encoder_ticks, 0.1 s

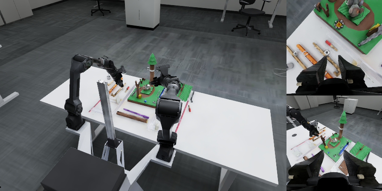R joints 9 68 -43 68 31 -81, 312 -139 279, 64 56 -53, 66 -75 1, 58. L joints -6 109 -70 -20 34 51, 430 204 84, 36 -18 -91, -71 -70 -14, 33. Camera -614 -423 926, 72 31 -62, 38 -92 -1
2153,2817,1562,2818,2403,1123,58,1977,3289,1250,1824,2429,2631,33

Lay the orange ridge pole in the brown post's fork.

2153,2817,1562,2818,2403,1123,58,2014,3270,1375,1859,2179,2430,35
